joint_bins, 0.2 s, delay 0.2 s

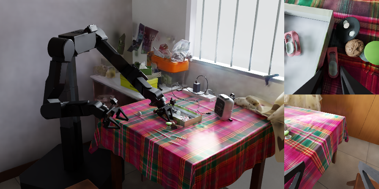R joints 4 16 -12 -105 -20 6 37, 440 -331 99, 92 -1 -39, -2 -100 -3, 99. L joints 51 5 -63 44 42 27 -47, 619 -37 21, 57 -9 -82, -28 -96 -9, 29. Camera 1045 -1661 792, -33 88 -34, 94 35 0

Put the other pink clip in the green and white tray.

128 128 128 128 128 128 128 253 128 128 128 128 128 128 128 77
